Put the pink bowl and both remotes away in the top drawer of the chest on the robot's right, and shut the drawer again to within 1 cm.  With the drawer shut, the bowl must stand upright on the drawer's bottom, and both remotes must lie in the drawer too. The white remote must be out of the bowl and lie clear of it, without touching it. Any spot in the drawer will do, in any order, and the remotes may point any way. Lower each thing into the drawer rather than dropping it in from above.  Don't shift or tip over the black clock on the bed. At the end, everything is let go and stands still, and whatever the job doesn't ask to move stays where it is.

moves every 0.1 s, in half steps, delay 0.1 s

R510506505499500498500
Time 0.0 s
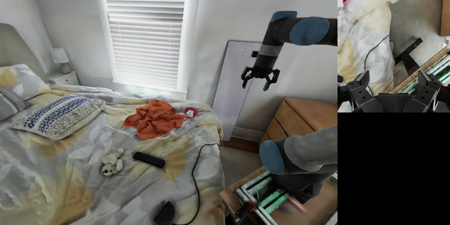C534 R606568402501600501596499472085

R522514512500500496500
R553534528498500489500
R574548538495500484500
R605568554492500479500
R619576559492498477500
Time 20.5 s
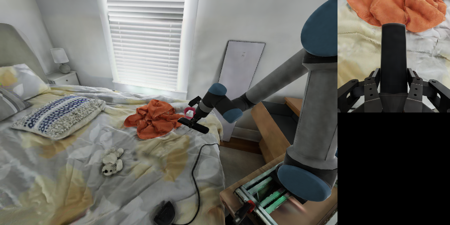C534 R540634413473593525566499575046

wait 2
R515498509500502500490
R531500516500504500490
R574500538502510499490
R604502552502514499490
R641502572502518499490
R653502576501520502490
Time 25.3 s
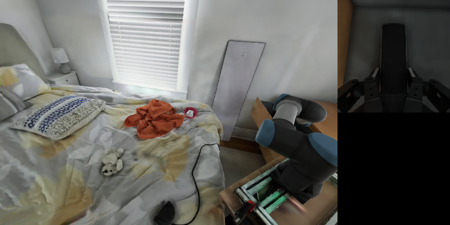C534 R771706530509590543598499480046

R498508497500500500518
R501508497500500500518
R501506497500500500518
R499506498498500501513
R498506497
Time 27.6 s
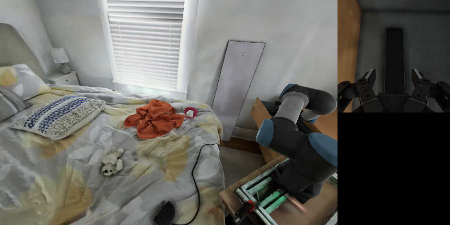C534 R770691525508591542598500480064

R504326500
R491328501
R477330498
R434358493497502502500
R397382487490502504500
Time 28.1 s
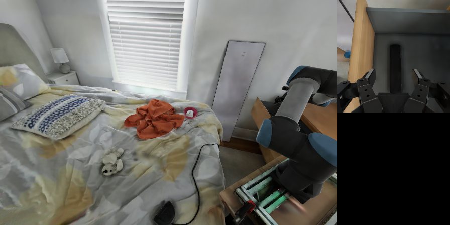C534 R767654524508591542598500480064

R359428483486504504500
R348450481485504502500
R340474479485504502500
R340472479485502502500
R340476479486502504504
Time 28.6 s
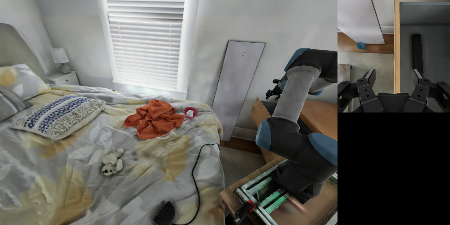C534 R731641519506595530597501478064

R338478480486502504500
R338480480486504504505
R337480479485504502500
R338482477486504504500
R338484477486502504500
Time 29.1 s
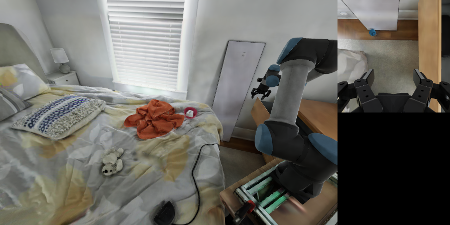C534 R698639515504598519597501475069

R340486479486502504500
R337488479485502502500
R337490479485502502500
R338492477486502504500
R338494477486504504500
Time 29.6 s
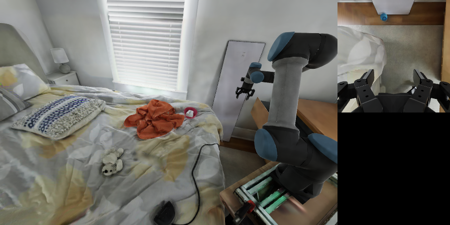C534 R658638510501600505596501473069

R338494477486504504500
R337496479486504504500
R340496479488502503500
R338502477488502503500
R337504479486502504500
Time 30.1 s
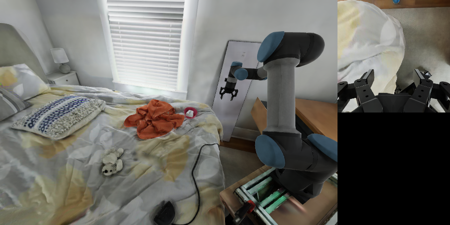C534 R621638504498600494596500471069

R337506479484504505500
R337508479486504504500
R338510477486502504500
R337512479486502504500
R338512477486502504500
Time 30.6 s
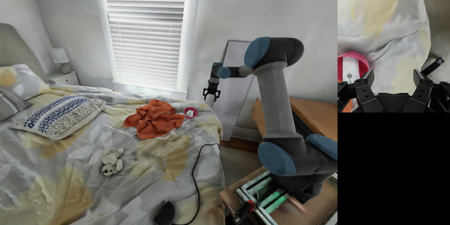C534 R588640500495598483595500469069

R338514477486504504500
R357514480488502503500
R375514483488502503500
R413510487492502503500
R441506490495502503500
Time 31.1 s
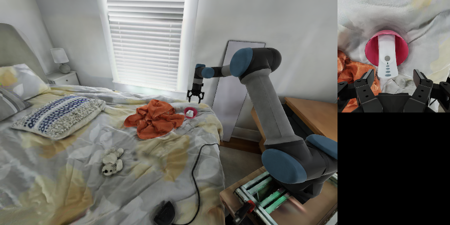C534 R553643495491596473595499467069

R473502496
R487500499
hold
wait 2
R500512500
R504522500502500503500
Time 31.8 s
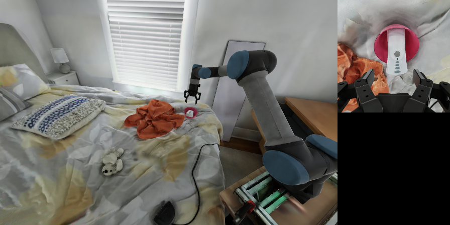C534 R550643495491596472594500467069

R510554501503498508500
R517574501505498511500
R512590497504498510500
R506590491503498508500
R497574488
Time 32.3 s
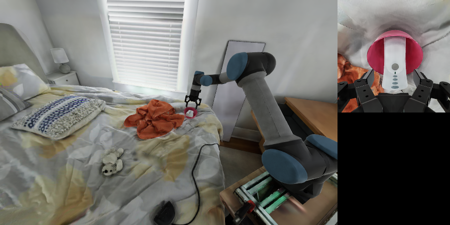C534 R552657495485596475595506468069

R497554488
R495536489
R496530490
R498518494
R500508496
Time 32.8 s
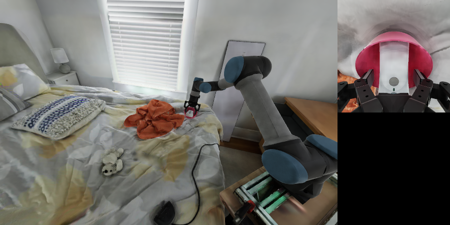C534 R551668493484595475595508469069

hold
hold
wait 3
R500500500500500500460
R500500500500500500460
R500500500500500500460
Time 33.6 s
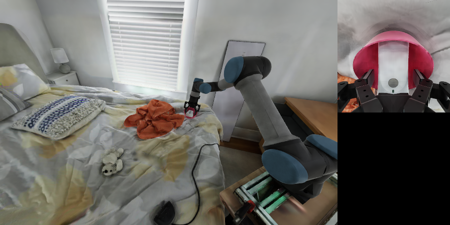C534 R551669492484595475595508469061

R500500500500500500460
R500500500500500500460
R500500500500500500460
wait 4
R500486500
R500472500
R500436500
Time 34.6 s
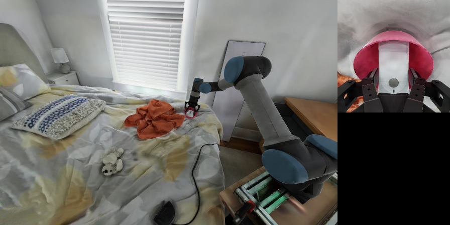C534 R551667492484595474595507469053

R498406501
R513380501502502499490
R528372503
R559392503501510497490
R579414502502518496490
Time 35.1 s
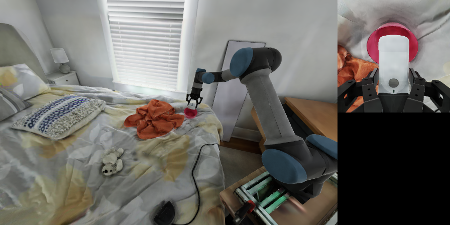C534 R555647492484595474594507468053

R572450501502518496490
R552464503503510498490
R524484504
R513488501
R504492502
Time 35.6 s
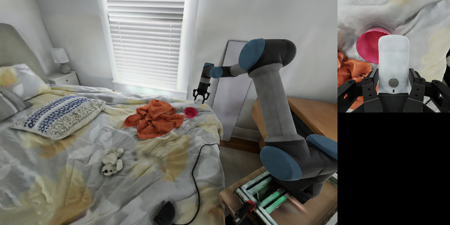C534 R566638492484596476591505460053

R502492503
R502492503
R502492503
R502494503
hold
hold
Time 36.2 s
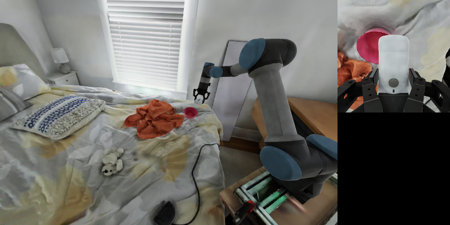C534 R566638492484596477591505460053

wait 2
R514500500500504500490
R528500499500506500490
R563500498501512497490
R588498496501518497490
R625500496501526494490
R644500496501530494490
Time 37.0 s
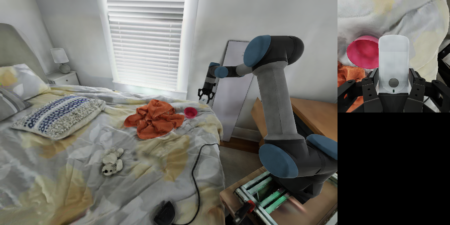C534 R579637492484596479587504452053

R658500494502530492490
R658500494501530494490
R658500494501532494490
R658500494501532494490
R658500494502532492490
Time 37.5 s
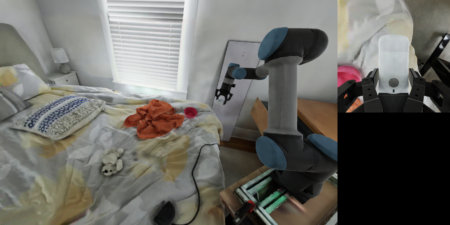C534 R614637491484597484573501432053

R658502494503530493490
R658502494503532493490
R657502493501532494490
R657500493500532493490
R658502494501532494490
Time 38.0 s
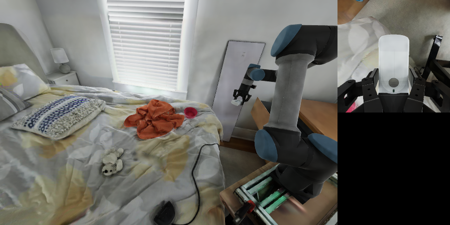C534 R651637490486598489554499416053

R658500494503530493490
R659502496503532493490
R658504494500532493490
R658506494500532493490
R658506494501530494490
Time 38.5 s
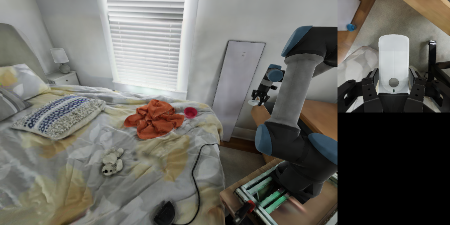C534 R687636488489599494531498405053

R658506494501530494490
R659506496501532494490
R658508494501532494490
R659508493501532494490
R657510493500532496490
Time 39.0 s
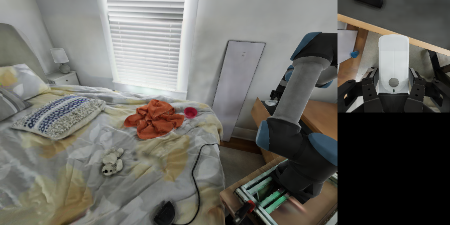C534 R724636487493600498507499400053

R655520494501534494490
R653530495501534494490
R629572494501528494490
R606608494498520497490
R557648497499510498490
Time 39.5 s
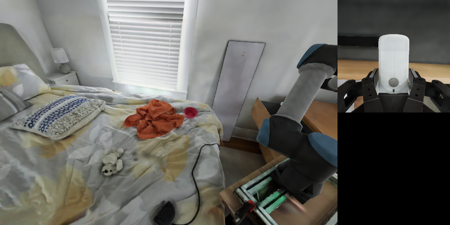C534 R758643486498600501482500402053

R529660498
R503668498
R501670497
R496668498
R496666498
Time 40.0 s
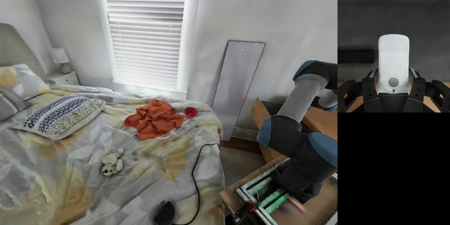C534 R764681486499600501479500402053

R496646498
R497628499
R497590499
R496566498
R496540498
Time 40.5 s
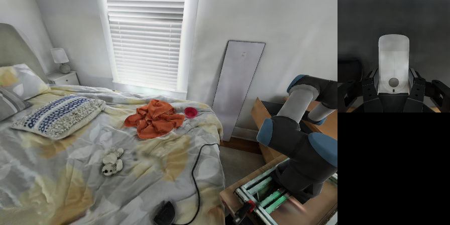C534 R764704486499600500480500402053

R496536498
R496524498
R496516498
R496510498498500501515
R496510498498500501515
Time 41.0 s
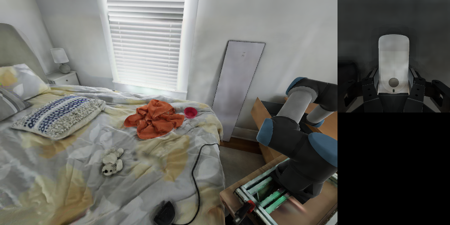C534 R764708486499600500480500402053

R496510498499500503515
R494510499501500502511
R496506498
R496504498
hold
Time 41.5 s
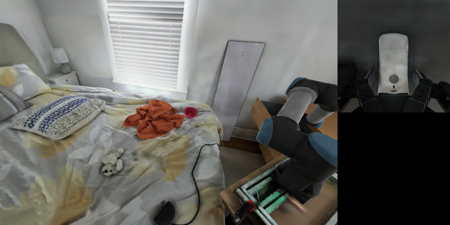C534 R763709486498600501479500402068

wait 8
R501486502
R501472502
R503430501
R503398501
R504356502
R504340502
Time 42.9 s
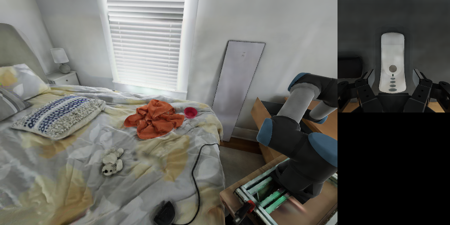C534 R763694486498600500480500402068

R504326502
R503326501
R489328502
R474330504
R429360507499494498500
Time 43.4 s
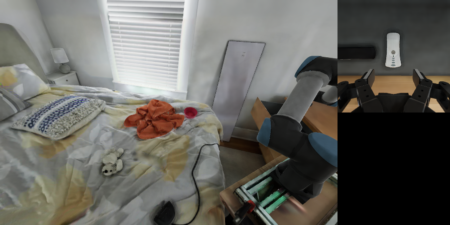C534 R762660486498600500480500402068

R393388511500486496500
R357432513500482496493
R346454515500482496493
R339474515500484496490
R337474516500482496500
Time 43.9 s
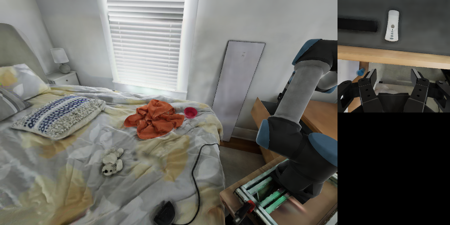C534 R730642489500600499491499400061

R339476515500482496493
R339478515500482496500
R339480515500484496493
R340480517500484496500
R338482518500484496493
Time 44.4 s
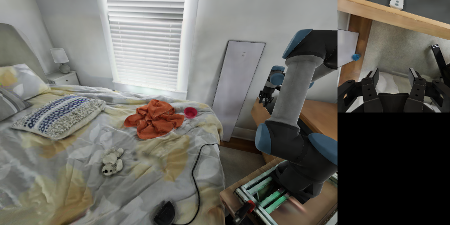C534 R696639492502600498504498400052

R339484515501482494500
R337486516501482494493
R339488515500484496500
R337490516500484496500
R338490513500484496500
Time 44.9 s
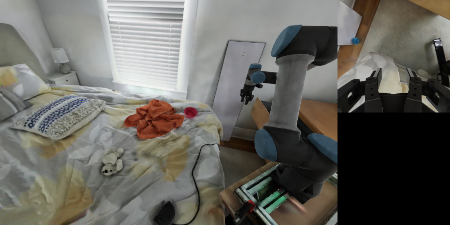C534 R659637495506600498517497402043

R337492516500484496500
R338494518500484496500
R338498518501484497500
R337500516501484497500
R337504516498484497500
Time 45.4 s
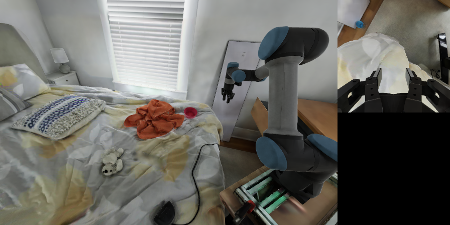C534 R617637499509600499531496405043

R337506516498484497500
R339506515500484496500
R339506515500484496500
R337508516500484496500
R337510516498484497500
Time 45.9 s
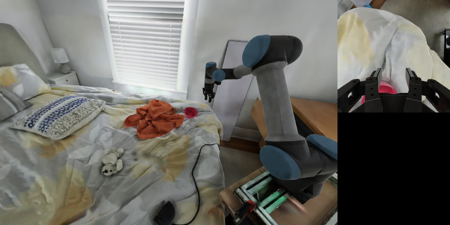C534 R580638502512599499543494410043

R338514513500484496500
R338514513500484496500
R355512514501486497500
R373512513499488498500
R414508510499492498500
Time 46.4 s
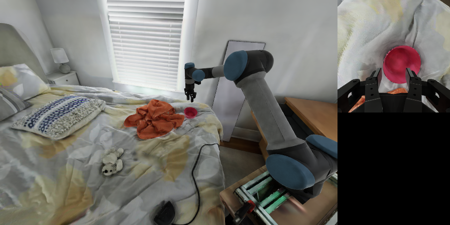C534 R548641505514599500553493415043

R439506505499494498500
R476502503
R491500501
hold
hold
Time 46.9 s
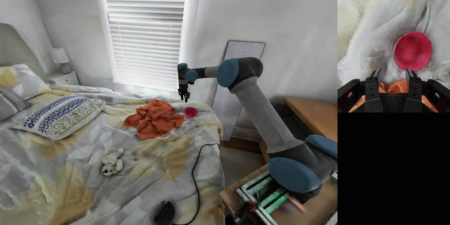C534 R538643506514599500555492417043

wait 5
R505508504
R510518505
R524550511496500500500
R536574515493500500500
R537596514493500500500
R531598508
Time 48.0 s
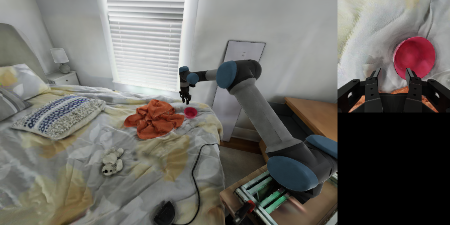C534 R542651508515599498555490417043

R519584500
R512566497
R507546496
R507540496
R504526495
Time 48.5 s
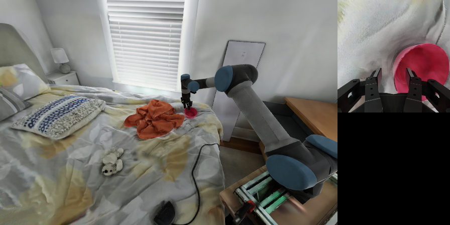C534 R546665509514599497555489417043

R502518496
R501510497
R501510497
R501508497
R501508497
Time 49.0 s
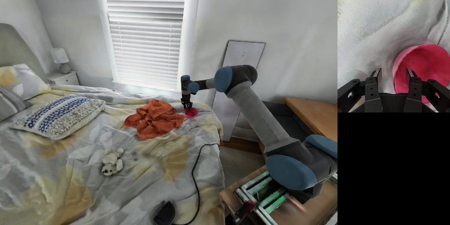C534 R546667509515599497555489417043

R501506497
R501504497
hold
hold
hold
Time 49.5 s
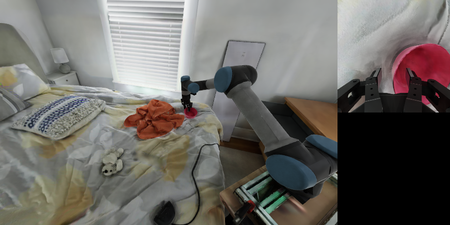C534 R546668508515599497555489417043

R500500500498498501460
R500500500498498501460
R500500500500500500460
R500500500500502500473
R500500500500500500487
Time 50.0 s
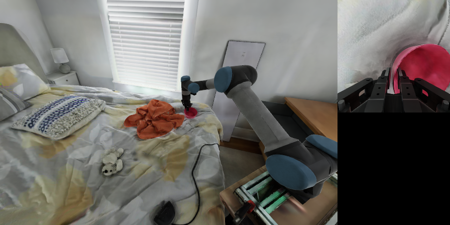C534 R546668508514599496556489418008

hold
hold
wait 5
R498484501
R498470501
R499430503
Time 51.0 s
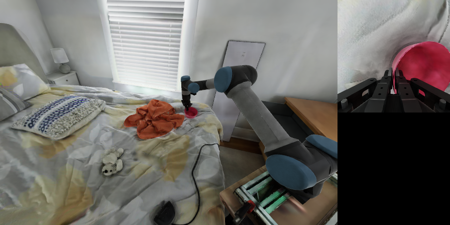C534 R546667508514599496556488418004

R499400503
R518374498
R535368495501504502496
R568392487501508502496
R586420486498512501496
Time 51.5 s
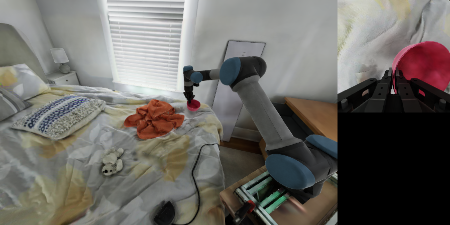C534 R551645507514599495555488417004

R577456487498508501496
R552468493
R521484496
R509488499
R498494501
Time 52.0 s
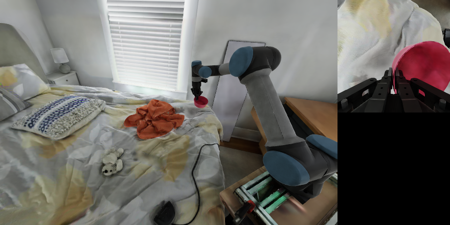C534 R564637505514599494551488415004

R498494501
R499494498
R500496500
hold
hold
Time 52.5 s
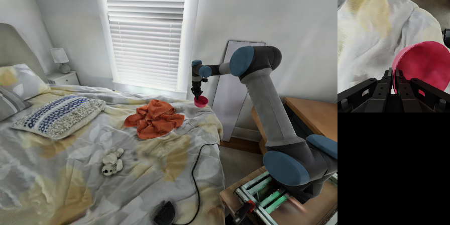C534 R564636505513599494551488415004

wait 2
R512502497500504500496
R525502494
R561500487498508501496
R586498483498510501496
R625498477497514502496
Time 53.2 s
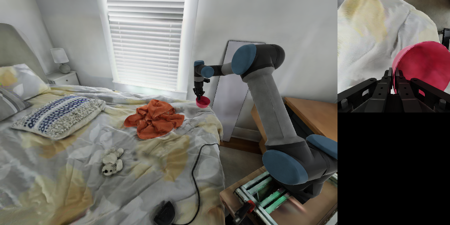C534 R570637504513599493548488413004

R642498473497516502496
R654498470497516502496
R654496470498518501496
R654496470498516501496
R656498469497518502496
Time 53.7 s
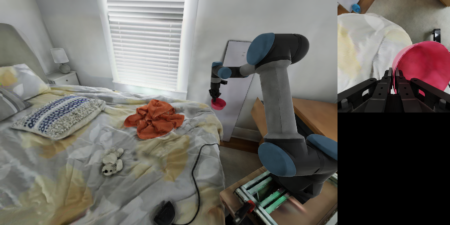C534 R607637497510599489536486408004

R656498469497516502496
R656498469497518502496
R654498470497516502496
R654498470496518500496
R654498470496516500496
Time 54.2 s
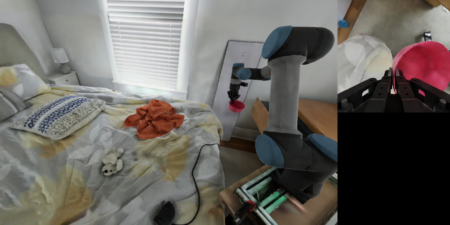C534 R642637490506599484523483404004

R655498468496516500496
R655500468497516502496
R655500468497518502496
R655500468497518502496
R655500468497518502496
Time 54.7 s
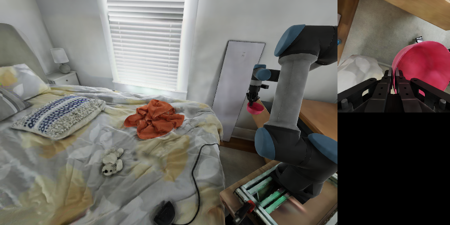C534 R674637484503598481512481402004

R655502468496516500496
R655502468496516500496
R655502468496516500496
R656504469497518502496
R656504469495518503496
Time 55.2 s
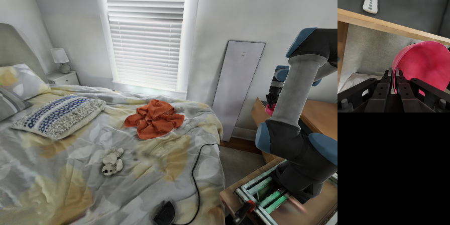C534 R713636476499598479497479402004

R655506468495516503496
R655510468494516502496
R655514468496518500496
R641548472496518500496
R625580472497514502496
